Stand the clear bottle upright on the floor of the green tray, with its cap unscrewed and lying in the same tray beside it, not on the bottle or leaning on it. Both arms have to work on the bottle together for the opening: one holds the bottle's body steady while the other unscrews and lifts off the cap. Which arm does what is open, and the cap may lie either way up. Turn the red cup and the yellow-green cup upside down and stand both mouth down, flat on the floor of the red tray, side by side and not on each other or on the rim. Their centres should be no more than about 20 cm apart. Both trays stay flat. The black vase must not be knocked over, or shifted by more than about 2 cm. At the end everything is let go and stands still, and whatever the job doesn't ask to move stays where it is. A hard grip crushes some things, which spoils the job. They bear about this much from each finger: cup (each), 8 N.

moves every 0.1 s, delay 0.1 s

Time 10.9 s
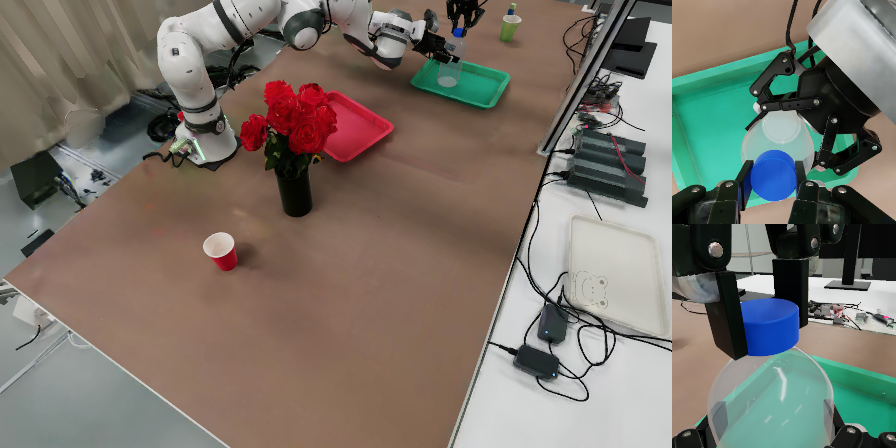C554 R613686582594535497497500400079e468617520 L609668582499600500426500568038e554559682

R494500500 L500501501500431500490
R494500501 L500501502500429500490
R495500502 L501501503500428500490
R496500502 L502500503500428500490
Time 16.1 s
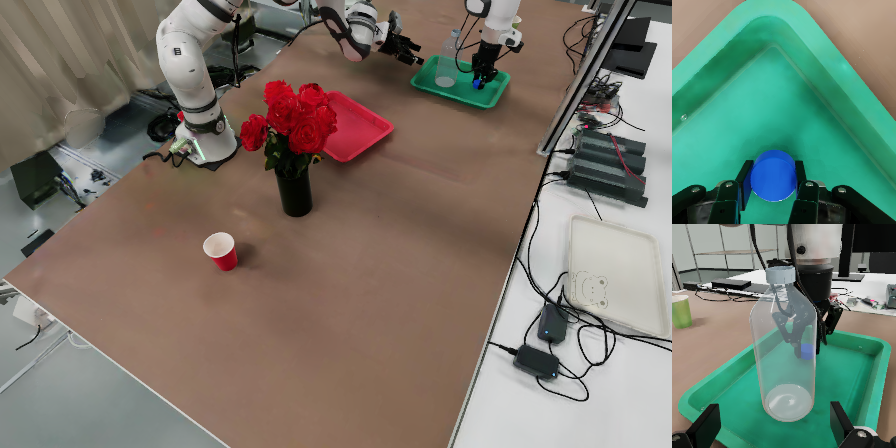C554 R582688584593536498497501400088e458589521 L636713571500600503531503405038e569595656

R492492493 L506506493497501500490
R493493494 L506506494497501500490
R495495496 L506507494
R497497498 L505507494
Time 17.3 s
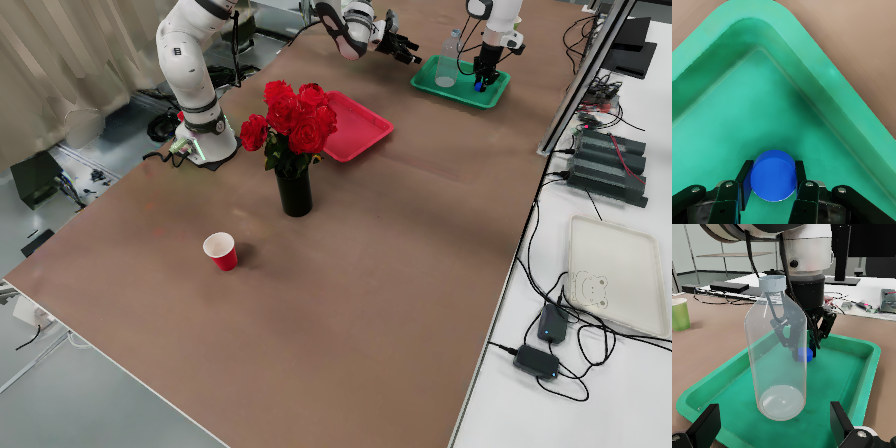C554 R579685582594535497497500400088e457586520 L637715569500600500530500405038e571598656

R502501502
R502501502
R502501502
R502501502
R502502502
R501502502
R501502501
R501502501
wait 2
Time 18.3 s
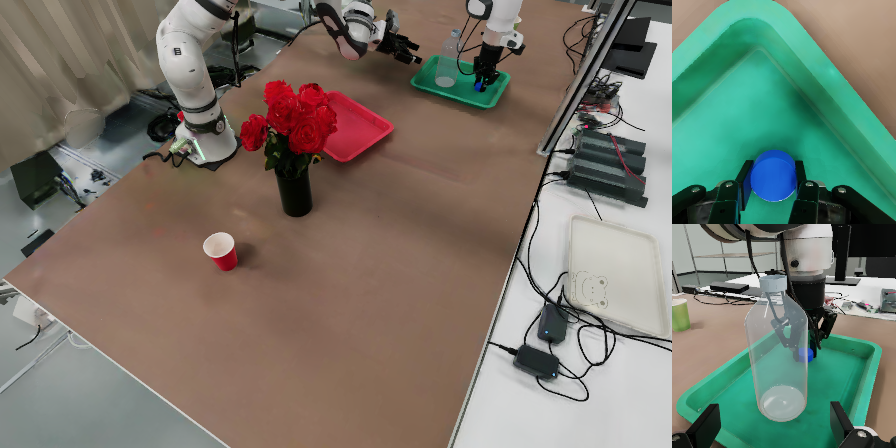C554 R580686582594535497497500400088e457586520 L637715569500600500530500405038e571598656

hold
hold
hold
R499495500 L499500501500499500540
R499489500 L499501500500499500540
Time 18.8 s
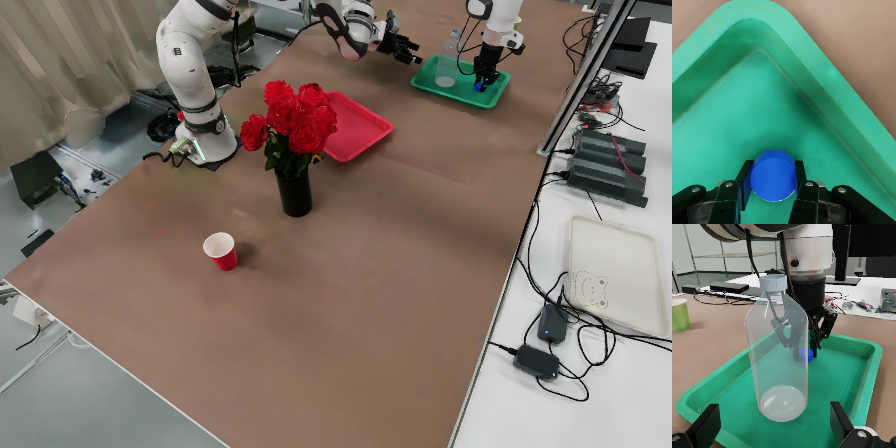C554 R580686582594535497497500400088e457586520 L637715569500600500530500404038e571598656

R499469500 L500500500500499500540
R498450499 L500500500500499500540
R496432498 L500492500500499500531
R494423496 L500484500500499500522
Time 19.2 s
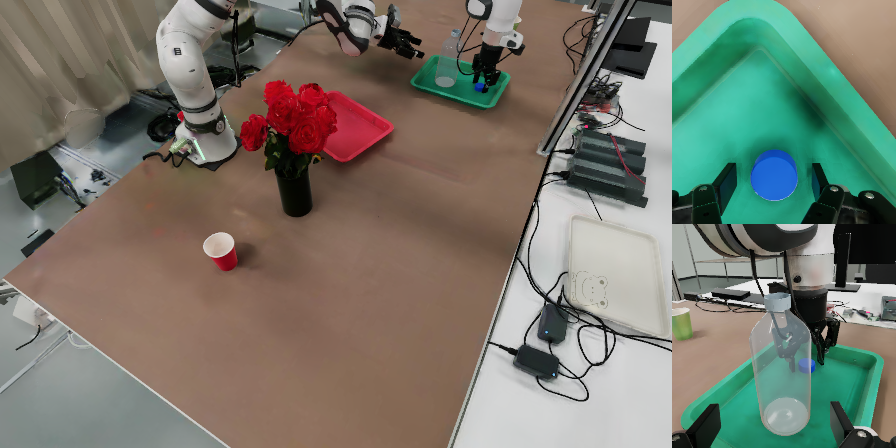C554 R582679583594533497496501400088e455584520 L637715569500600500530500404070e571597656

R489420490500501503500 L502465503500497500513
R485422484499502504500 L503447506500495501500
R475427467499507506500 L511431520501487502500
R466430453499511508500 L518422532501479502500
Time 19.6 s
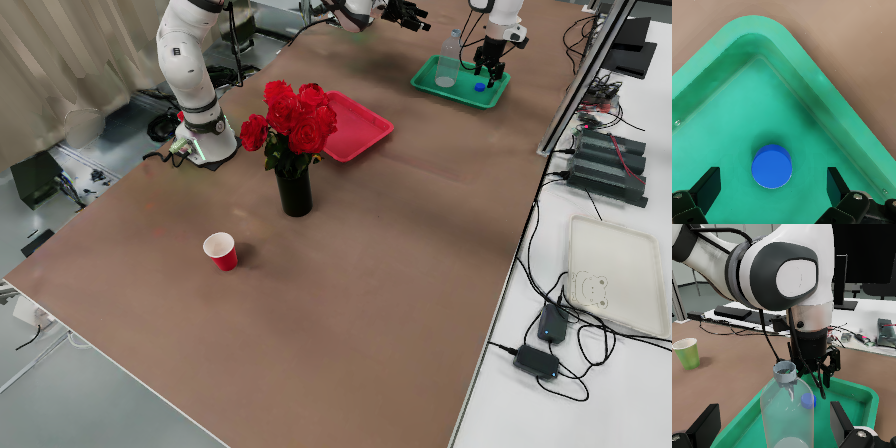C554 R583651583594532494493502400088e447572515 L640704569501600500533499405088e570592658

R453445432500517512500 L528431549500468502500
R443458414501522514500 L534443562500461502500
R435467396501524517500 L537460572500456502500
R430472386502525519500 L537470576501455501500
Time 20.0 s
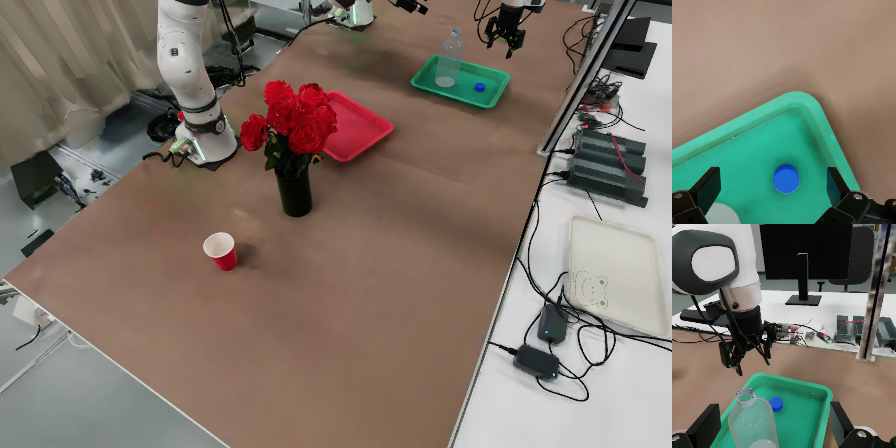C554 R573636564587544477473503404088e433560508 L653684585503600502562499422088e570582665

R427470377504524521500 L536480578505457498500
R425466372506523521500 L534486578508460496500
R425462369509521522500 L534494581515466493500
R424459369511520522500 L535499584522470491500
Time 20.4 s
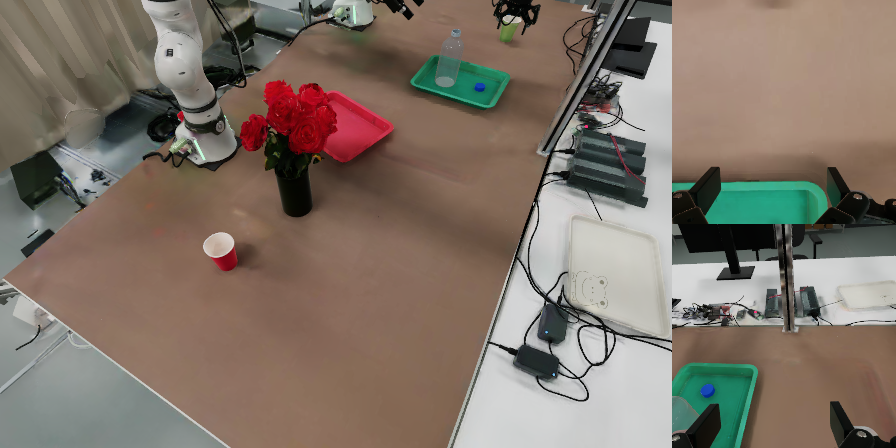C554 R557626529567563461449501414088e413550500 L668679611506599511588500453088e571578670

R425459371513519521500 L536507588529475489500
R425459374515518521500 L539513588534479489500
R426462380516518520500 L540520582536483489500
R429464384518517519500 L543524576537486490500
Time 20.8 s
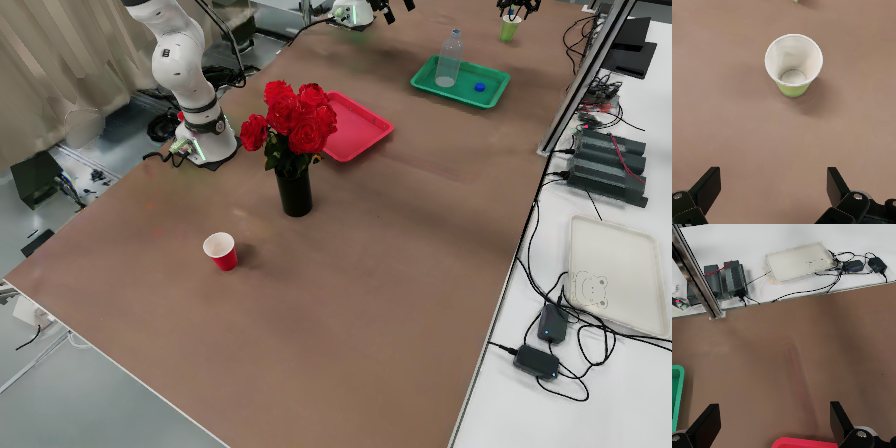C554 R540613493545579459433500426088e395546494 L677680637509592539596502473088e573581669

R433467391519518517500 L537524557531490491500
R439468396519519515500 L532522542526493493500
R444472404518522512500 L522515521517496495500
R447475410517523510500 L515507508510498496500
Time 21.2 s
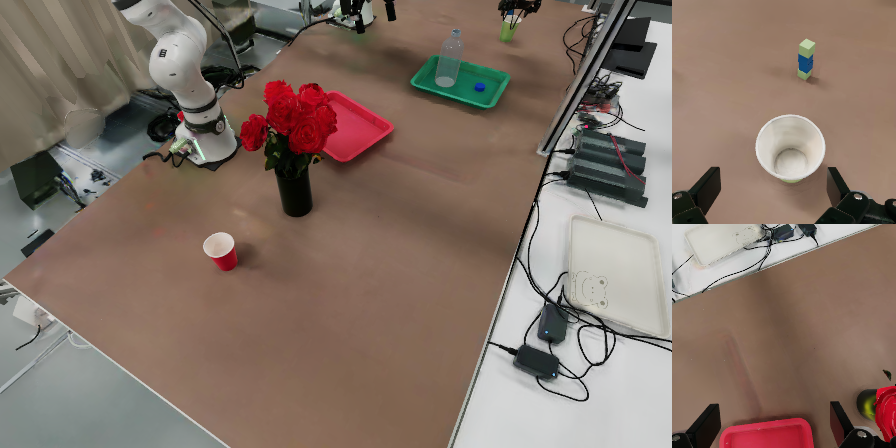C554 R517602452521593468416500445088e385547490 L687688658510574567599502483088e578594664

R450481418515526508500 L510501500505498497500
R453486423514528506500 L507497498503498498500
R456494430511531504500 L505496497502498498500
R458500436509534502500 L505498497
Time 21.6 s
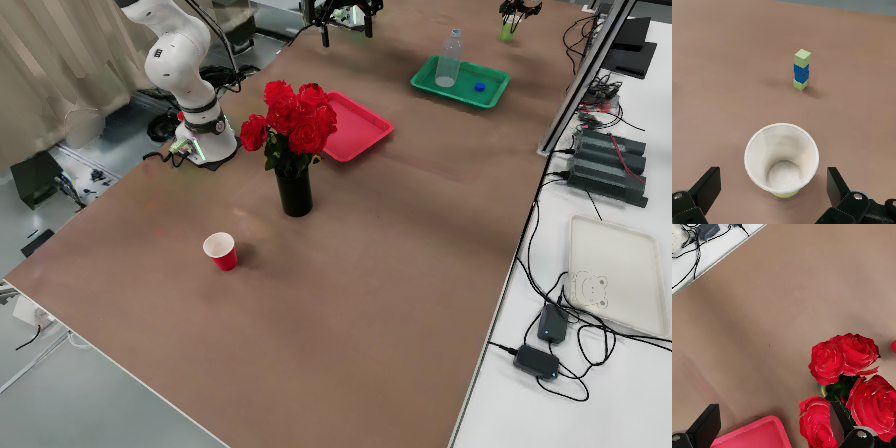C554 R500596425507597477404500471088e386547488 L688688659511571569599501483088e580599662

R458507444505538501500 L504500498
R458512451502541500500 L503502499
R457519459498544500500 L503503499
R454524463495546501500 L502502500
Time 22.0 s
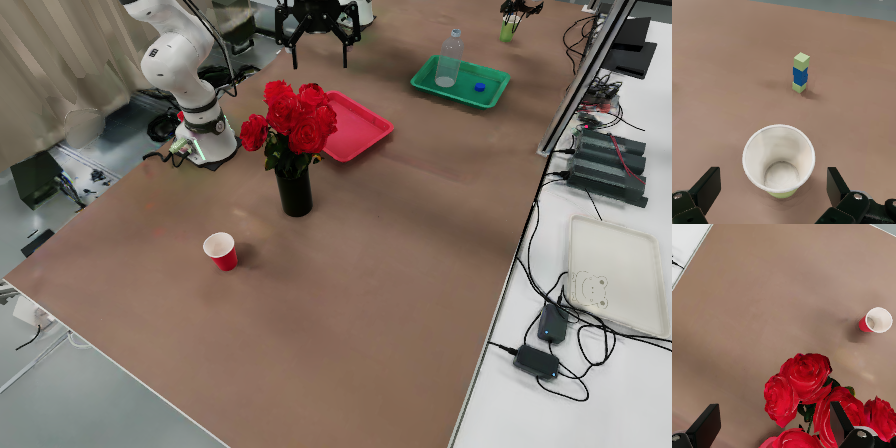C554 R488599409499598478400500506088e388546487 L689688658511570570599500484088e580600662

R452533470492549504500
R451539475490550505500
R451544481488552508500
R451547486487553511500 L498499499
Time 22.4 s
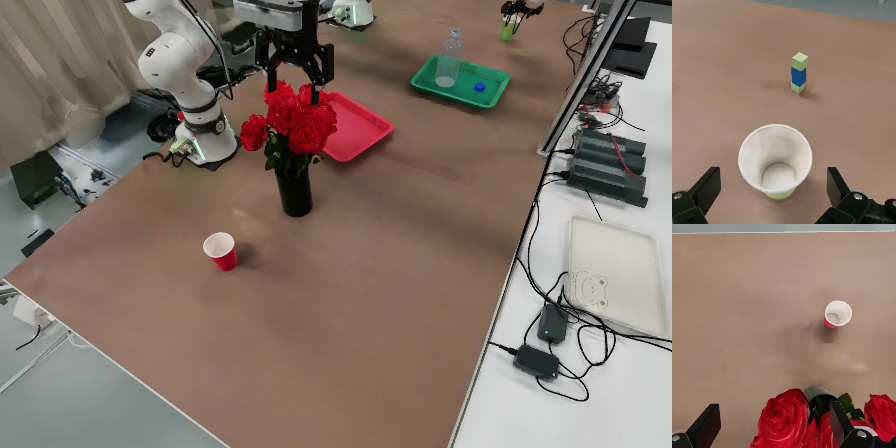C554 R472609397481595475419500559088e391546486 L690688658511570571599500485088e581602662

R451548488488554514500 L498500499
R451549488489554515500 L498500500
R451548487491554517500 L498500500
R452548485493555518500 L498500500
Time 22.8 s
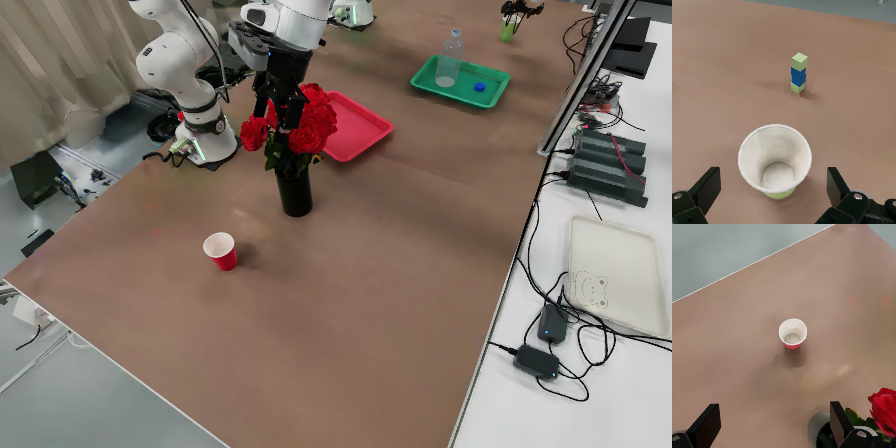C554 R457625394455588483462499593088e399547482 L690688658511570571599500485088e581602662

R454547482496554518500 L498500500
R457547479499554517500 L498500500
R459557475502553514500 L498500500
R461566471503552511500 L498500500
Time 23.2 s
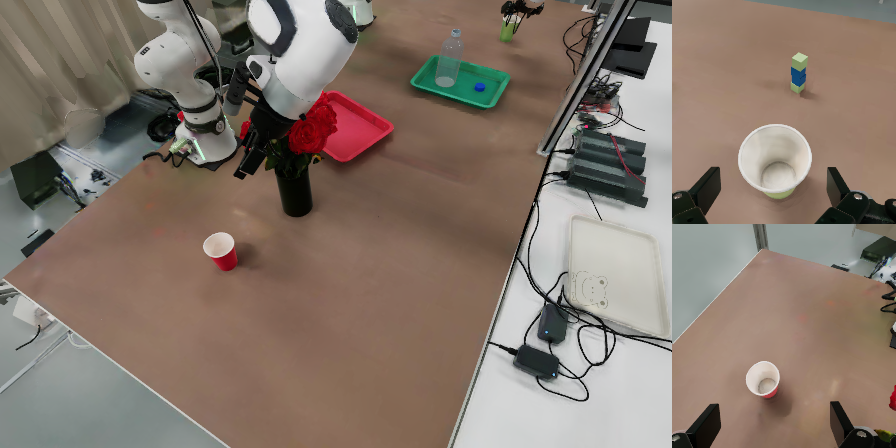C554 R441640389437577509515501599088e413553470 L690688658511570571599500485088e581602662

R463574466504549508500 L498500500
R466577463504546506500
R474574466504537504500
R482570470503530503500
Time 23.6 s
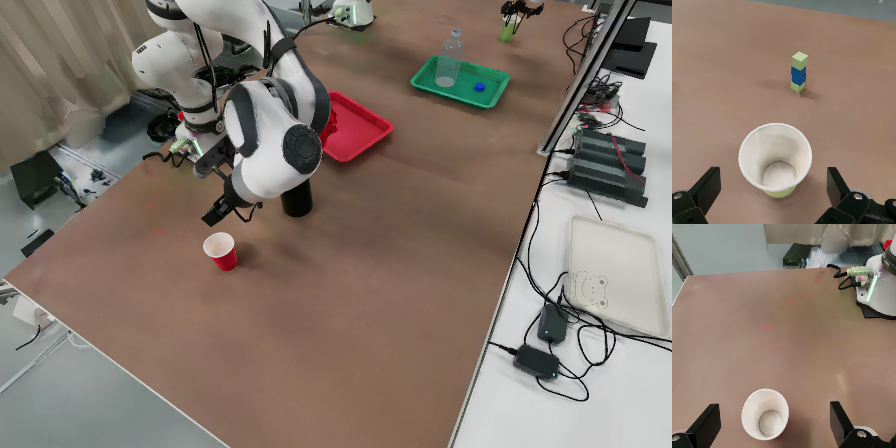C554 R429660380442572537554501584088e424563454 L690688658511570570599500485088e581602662

R494565479502520501500e526548460
R503561486501512500500e525541473
R508548492499506499500
R510536495499503499500
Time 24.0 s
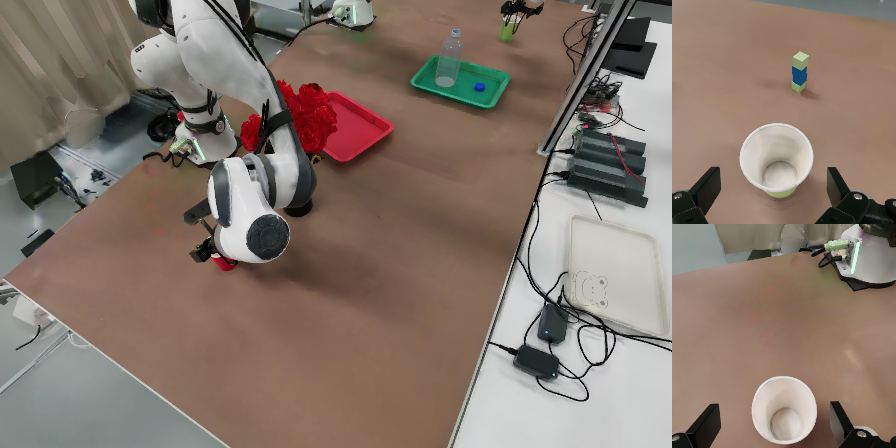C554 R423683374448569551570500571088e431577440 L689688658511570570599500485088e581601662

R509520498499502498500
R508509498499502497500e511507502
R506502498499503497500e508503504
R505500498499502497500
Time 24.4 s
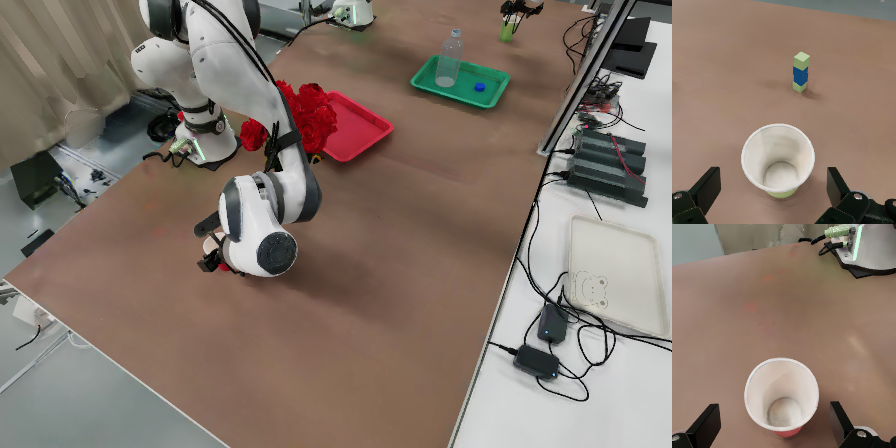C554 R424688374448569550571502571088e434581439 L689688658511570570599500485088e581601662

R505501499500501497500
R505502500500501496500
R503502500500501497500
R501501499
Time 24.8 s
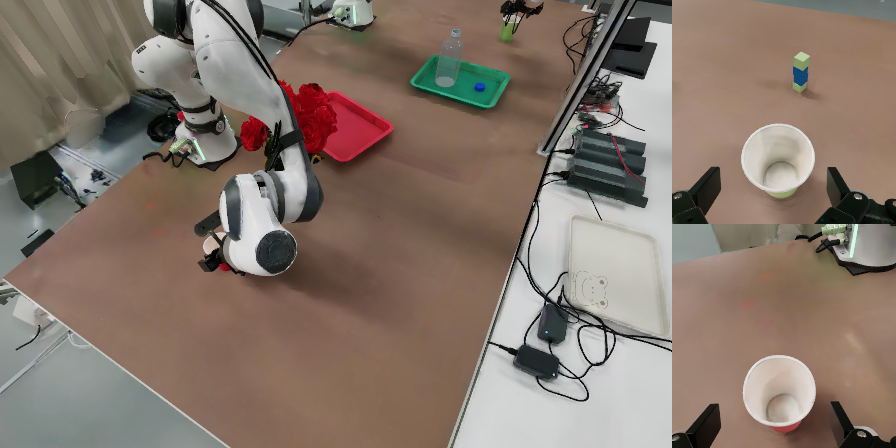C554 R425688374449570551571501570088e435581440 L689688658511570570599500485088e581601662

hold
hold
hold
hold
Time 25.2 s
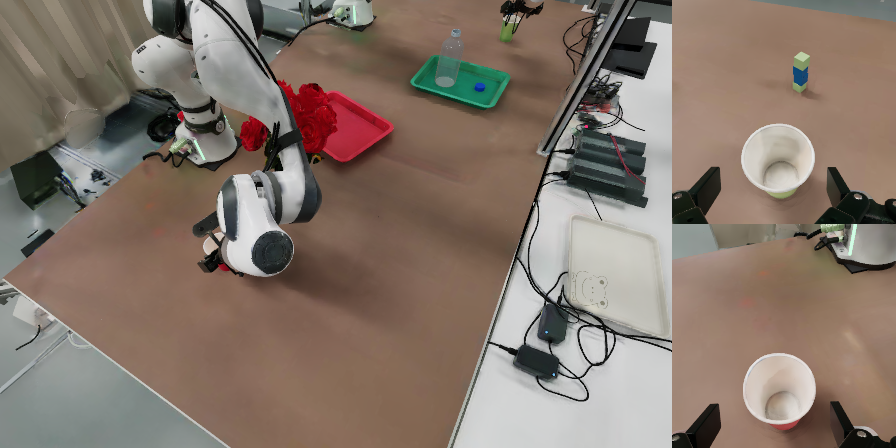C554 R425688373450570551571500570088e435581439 L689688658511570570599500485088e581601662

R499501503
R497501505
R496501505
R496500505
R497500504
R497499504
R498499504
R498499504
R498499504
R498499503
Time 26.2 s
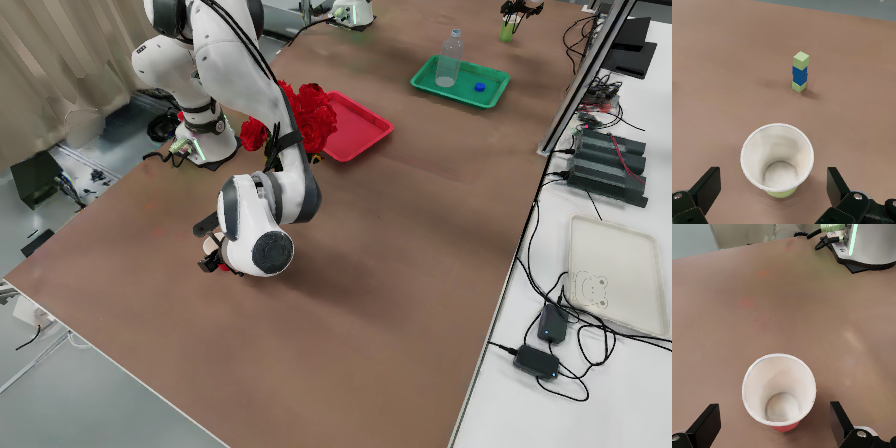C554 R425688374450570551571500570088e435581440 L689688658511570570599500485088e581601662

R499498502
R500497502
R500497501
R500497501
